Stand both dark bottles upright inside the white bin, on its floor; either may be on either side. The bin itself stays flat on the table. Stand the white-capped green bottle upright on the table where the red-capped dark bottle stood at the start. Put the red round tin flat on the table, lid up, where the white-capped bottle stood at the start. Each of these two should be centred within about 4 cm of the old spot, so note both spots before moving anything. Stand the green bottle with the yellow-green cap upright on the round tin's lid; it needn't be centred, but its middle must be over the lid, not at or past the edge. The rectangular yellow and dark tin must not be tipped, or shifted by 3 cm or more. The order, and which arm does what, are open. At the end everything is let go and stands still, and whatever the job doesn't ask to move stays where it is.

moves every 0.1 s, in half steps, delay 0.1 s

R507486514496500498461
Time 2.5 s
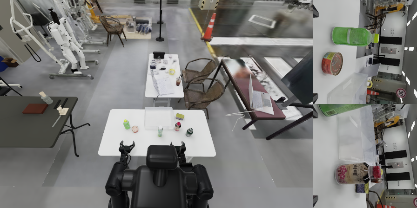C552 R554810373488518598599511510107e566764242 L433806377509509599599490492107e442764247

R513472525492498496461
R529440551488498493469e569496518
R540422568483498489488e592496541
R532404580485492485500
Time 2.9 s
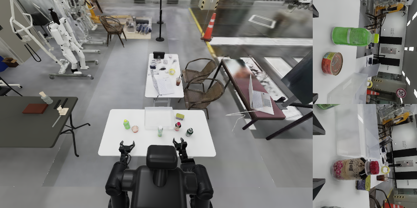C552 R560801383488532594599507510068e575764248 L433806377509509599599490492107e442764247

R532408580483492487500
R532422574489496489500
R526438567493496488500e542496578
R511472550496498494500e529494561
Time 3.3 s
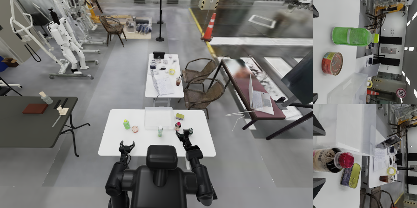C552 R565789396488542590599501513068e584763260 L433806377509509599599490492107e442764247

R504488542
R497504520
R496500508
R496498502
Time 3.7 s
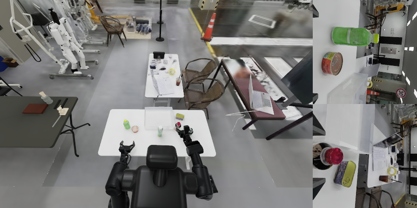C552 R565789400488542590599500513068e586763266 L433806377509509599599490492107e442764247

hold
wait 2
R497506522
R494512542
R493518554
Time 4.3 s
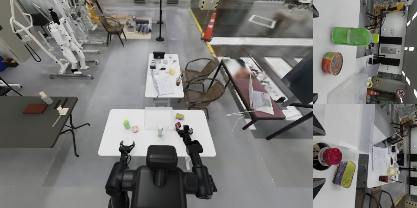C552 R565791405488542590599500513068e585763271 L433806377509509599599490492107e442764247

R491520559
R492518546
R494512534e506492536
R497506518e511492519
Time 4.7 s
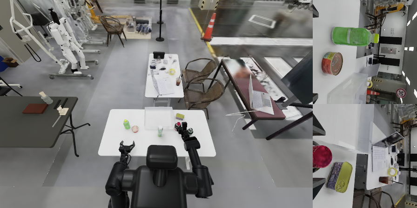C552 R563794413488542590599501513068e584763278 L433806377509509599599490492107e442764247

R502502506
hold
hold
hold
R502500500500500500460
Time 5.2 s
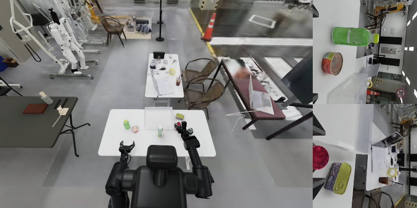C552 R563794413488542590599500513068e584763279 L433806377509509599599490492107e442764247

R500500500500500500460
R500500500500500500460
R500500500500498500461
R500500500500498500461
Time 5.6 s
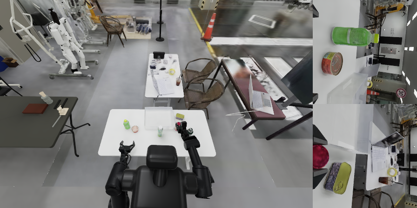C552 R563794413488542590599500513038e585763279 L433806377509509599599490492107e442764247

R500500500500500500461
R506478504
R510456505
R527418523502498500490
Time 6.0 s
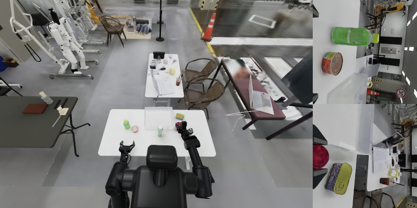C552 R564791413487544589599501514038e587761282 L433806377509509599599490492107e442764247

R540390538
R529382549506498498490
R507388550506498500490
R463408550504496500490
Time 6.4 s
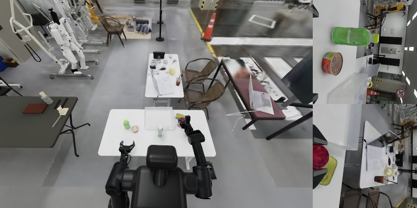C552 R568773421486544589599500516038e588758291 L433806377509509599599490492107e442764247

R435420553506496500490
R399450551504494502490
R392474550
R388506548
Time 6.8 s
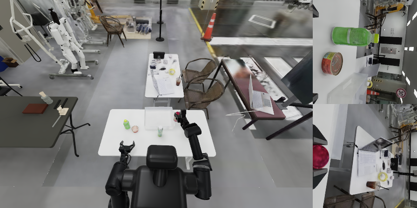C552 R553766430485544589599500517038e582756301 L433806377509509599599490492107e442764247

R390524548502496502490e456484548
R404552545e466482542
R420566544502496498490
R438578535
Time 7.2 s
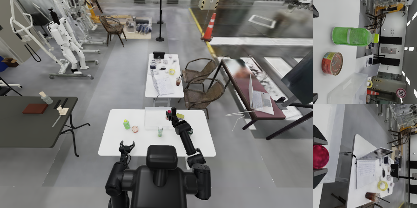C552 R534776439483543589598500519038e573753309 L433806377509509599599490492107e442764247

R449582527
R475562517e487484523
R486542509e505486518
R500512508
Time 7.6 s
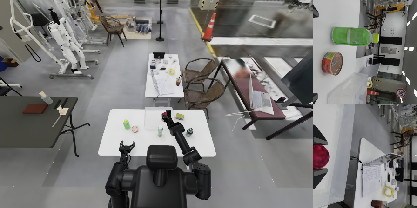C552 R528791442482543588598500520038e568751313 L433806377509509599599490492107e442764247

R500498504
R498490504
R498488506
R498488504
R498490504
R498490504
R498492504
R498492504
R498490504
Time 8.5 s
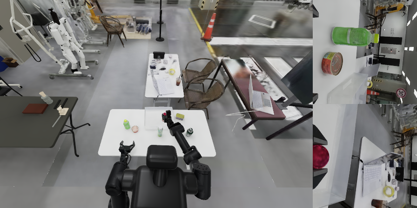C552 R528792442483543588598499519038e568751314 L433806377509509599599490492107e442764247

R496488504
R496488504
R496488504
R496490504
R496490504
R496492502
R496492502
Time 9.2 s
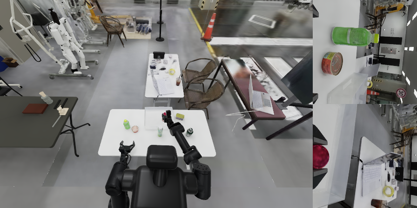C552 R528791443483543589598499519038e568751314 L433806377509509599599490492107e442764247

R498492502
R498494502
R498494502
R498494502
R498496502
R498496502
R498494502
R498494502
R498494502
R498500502
R498506502
R496504500
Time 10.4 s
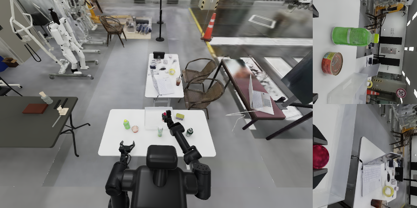C552 R528792443483543589598499519038e568750314 L433806377509509599599490492107e442764247

R494504500e512492507
R496508500e515490509
R502506504
R502498504
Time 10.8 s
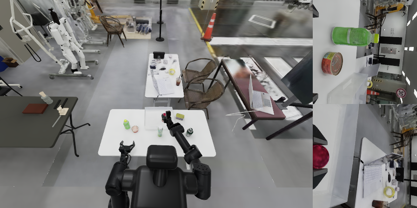C552 R528793443482543589598500520038e569750315 L433806377509509599599490492107e442764247

hold
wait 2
R500498500500498500530
R500498500500498500530
R500498500500500500526
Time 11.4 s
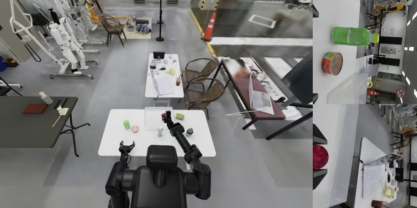C552 R528793443482542589598500520058e570749316 L433806377509509599599490492107e442764247

R500504498500500500509
R500506498
R500508498
R500508498
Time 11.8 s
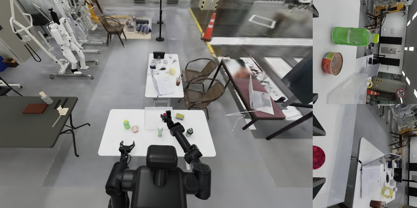C552 R528792443482542589598500520067e570749315 L433806377509509599599490492107e442764247

R500506498
R503492476
R506480456
R504456424
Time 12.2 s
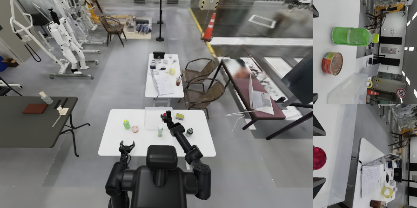C552 R528788437482542589598499520067e575752310 L433806377509509599599490492107e442764247

R499438400496500500500
R486426389
R480426387e549516441
R470444377e537518438
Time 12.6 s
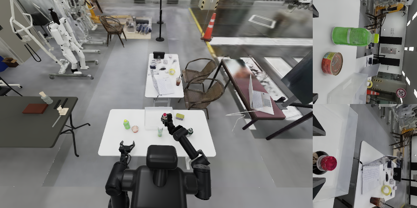C552 R526775419482543588598500520067e583756300 L433806377509509599599490492107e442764247

R467458374
R463494370
R465516372
R470536393
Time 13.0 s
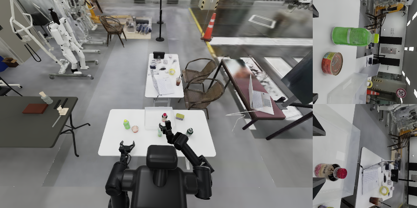C552 R520770394483542589598499519067e588759287 L433806377509509599599490492107e442764247

R478538419500498502500
R488536465
R488536495
R494520506
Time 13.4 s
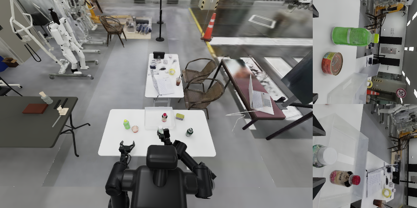C552 R516776386481542589598500520067e589761279 L433806377509509599599490492107e442764247

R496506502
hold
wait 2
R497510516
R494518530
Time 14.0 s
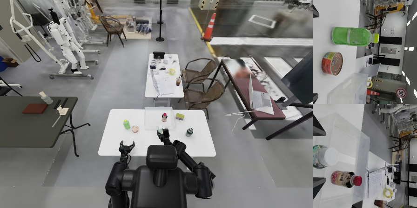C552 R515778388481542589598500520067e587761281 L433806377509509599599490492107e442764247

R490522541
R490522545
R492518536
R495512526
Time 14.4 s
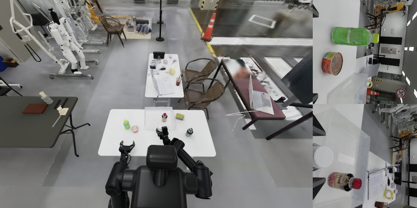C552 R514782395481542589598500520067e584762284 L433806377509509599599490492107e442764247

R497506512
R498500504
hold
hold
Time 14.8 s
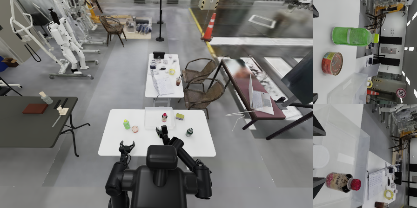C552 R513782396481542589598500520067e583762286 L433806377509509599599490492107e442764247

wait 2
R500500500500500500460
R500500500500500500460
R500500500500500500460
R500502500500500500462
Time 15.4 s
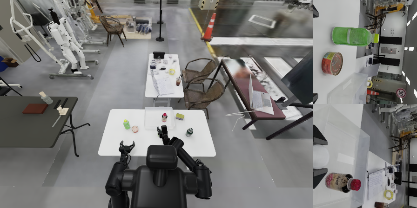C552 R513782396481542589598500520038e583762286 L433806377509509599599490492107e442764247

R500502500500500500462
R500500500500500500462
R512484499
R524468499
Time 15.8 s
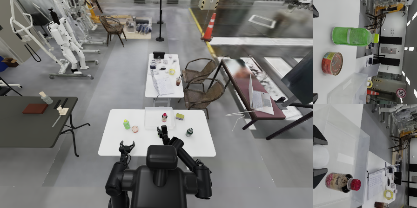C552 R514780396481542589598501521038e587761285 L433806377509509599599490492107e442764247

R570464500
R606472498
R632484499
R634488497
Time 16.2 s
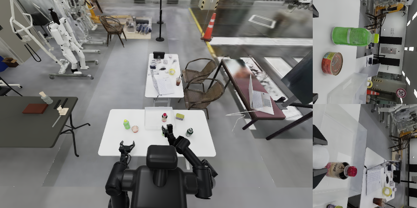C552 R531775396480542589598501521038e596756282 L433806377509509599599490492107e442764247

R636492505
R635496511
R628504529
R618510544
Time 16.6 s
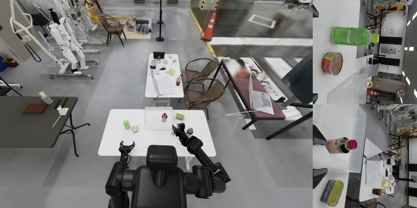C552 R556774399480541589598501521038e608749277 L433806377509509599599490492107e442764247

R575510564e497496528
R540504580e477510553
R509510562
R500518538
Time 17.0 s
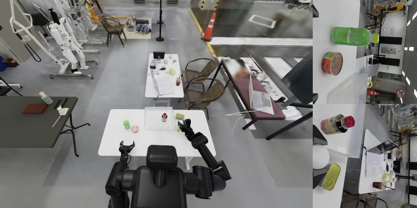C552 R566778412482542589598500520038e608748282 L433806377509509599599490492107e442764247

R495516514
R498504504
hold
hold
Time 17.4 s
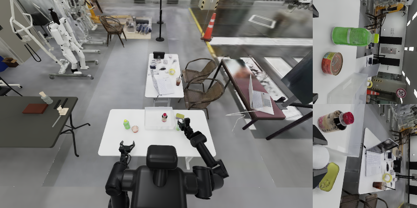C552 R566779413481542589598500520038e607749284 L433806377509509599599490492107e442764247

hold
R500504502
R500510502
R498510500
R498512498
R498514498
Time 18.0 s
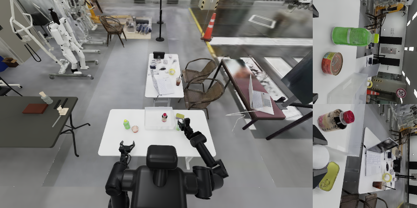C552 R566780414482541589598500520038e606749284 L433806377509509599599490492107e442764247

R498514498
R498508498
R498504498
R498502498
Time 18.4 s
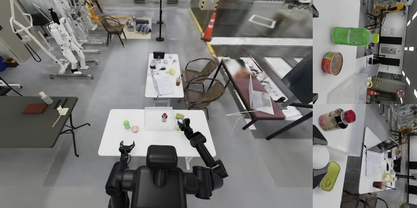C552 R566782414482542589598500520038e606750284 L433806377509509599599490492107e442764247

R498502498
R498502498
R498502498
R498504498
R498502498
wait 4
R498502498498500500530 L509502514490496503488
R500502498498500500530 L517502525480490505488
R500500500500500500527 L532494546466484506491e486502507
R500498502500500500509 L543494560454480504500e484510535
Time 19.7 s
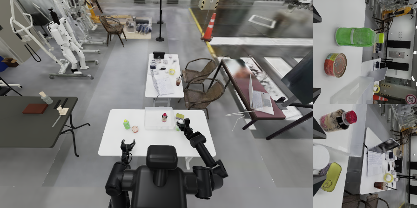C552 R566782413481542589598500520065e607749283 L435809381500527596600492502095e443765250

R511488477 L556482573454482504500
R519478451 L556482579454482502500
R560480427 L544480574464486500500e520520621
R590486415 L534480568474490499500e506510616
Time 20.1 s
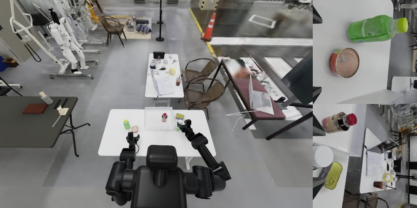C552 R570778405480542589598502521067e612745276 L445809393488558580599498517095e445768264

R614498422 L513498557484494503500
R615506430 L507508550494496500500
R591510447 L501510524
R562510465 L498502508e465498512
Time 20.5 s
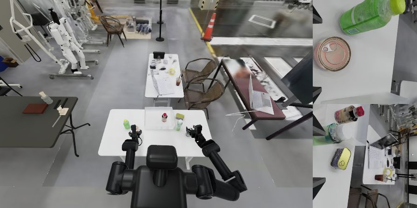C552 R591777391481542589598501521067e622735262 L447810402485565575598499520095e444769278

R531508482 L496500502e460498504
R514504495 L492502500
hold
hold
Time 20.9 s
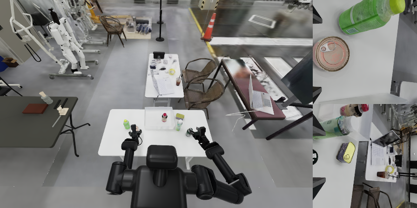C552 R594778390481542589598501520067e624732259 L447810402485564575598500520095e441768280

hold
L497510512
L493522524
L492528536e470492538
L494530542e464490544
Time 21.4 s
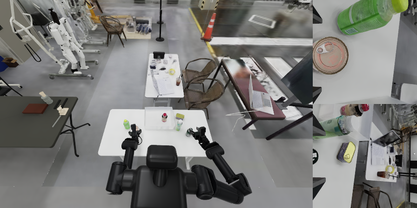C552 R594778390481543589598500520067e624732259 L446814406485565575598498521095e440768283

L486530541
L492530538
L498522530
L499516522e473488529
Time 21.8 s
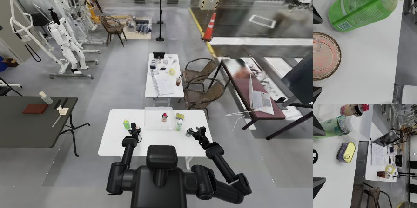C552 R594778390481542589598500520067e624732259 L443820413484565575598500521095e436766290

L503506514e473492517
L494502504
hold
hold
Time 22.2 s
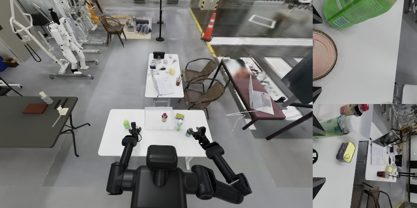C552 R594778390481542589598500520067e624732259 L444821415485565575598500520095e434765293

hold
L500500500500500502460
L500500500500500502460
L500500500500500500460
L500500500500500500460
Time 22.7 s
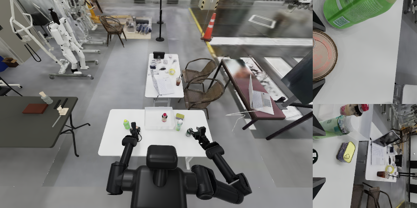C552 R594778390481542589598500520067e624732259 L444821415484564575598500520075e434765293

L500500500500500500460
L500500500500500500460
L506484492500502500490
L513468483
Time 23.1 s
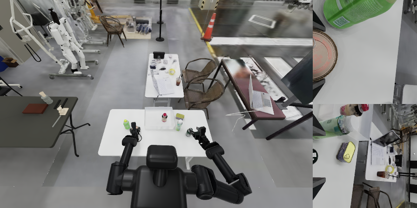C552 R594778390481542589598500520067e624732259 L444821414484565575598501520075e433765291

L542464456502508498490
L565472433502512498490e475506445
L590488425500514500490e484506453
L603490437500514502490
